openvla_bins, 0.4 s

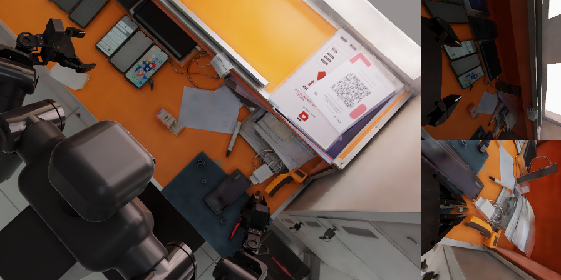R 160 202 1279, 20 -61 77, 97 26 -5, 20. L -374 -288 1210, 75 -15 65, 35 91 -20, 107. Camera 1317, 0 -18 -98

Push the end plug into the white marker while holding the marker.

128 129 133 128 128 128 45 128 128 128 128 128 128 255
